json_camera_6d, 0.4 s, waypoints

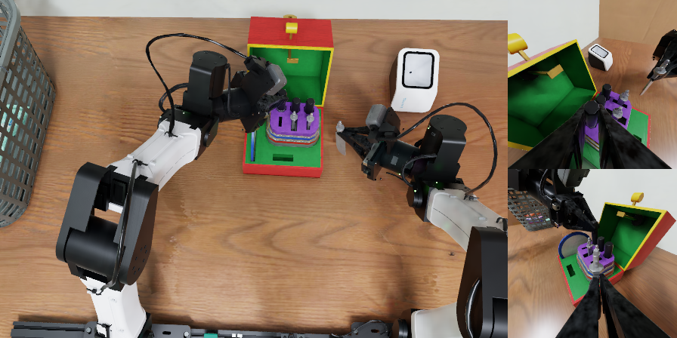R 174 -66 821, -80 -41 44, 56 -78 29, 5. L 51 -144 840, 83 -23 51, 42 86 -30, 17. Camera 893, -1 -35 -94
{"right": {"position": [0.174, -0.066, 0.821], "rotation": [-0.221, -0.477, -0.851, 0.555, -0.778, 0.292], "gripper": 0.005}, "left": {"position": [0.051, -0.144, 0.840], "rotation": [0.372, -0.461, -0.806, 0.421, 0.857, -0.296], "gripper": 0.017}}

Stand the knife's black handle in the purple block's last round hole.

{"right": {"position": [0.174, -0.067, 0.820], "rotation": [-0.221, -0.476, -0.851, 0.555, -0.779, 0.291], "gripper": 0.000}, "left": {"position": [0.053, -0.131, 0.873], "rotation": [0.395, -0.487, -0.779, 0.420, 0.850, -0.318], "gripper": 0.000}}
